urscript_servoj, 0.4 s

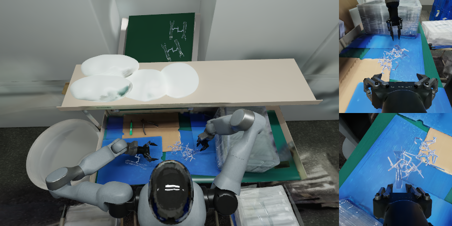R joints -128 -70 41 99 49 13 -27, 387 -207 69, -12 22 -97, 87 49 0, 38. L joints 27 -15 42 -112 -42 9 38, 344 93 128, 9 -79 -61, -99 -11 0, 101. Camera -85 -7 1368, 52 1 -85, -1 -100 -2
servoj([-2.2319, -1.2181, 0.7083, 1.7325, 0.8522, 0.2272, -0.4796]) # right
rq_move(161) # right
servoj([0.4637, -0.2592, 0.7334, -1.9626, -0.7393, 0.1489, 0.6639]) # left
rq_move(2) # left

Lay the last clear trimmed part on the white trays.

servoj([-2.3403, -1.2361, 0.7212, 1.6829, 0.8377, 0.2086, -0.4211]) # right
rq_move(164) # right
rq_move(0) # left
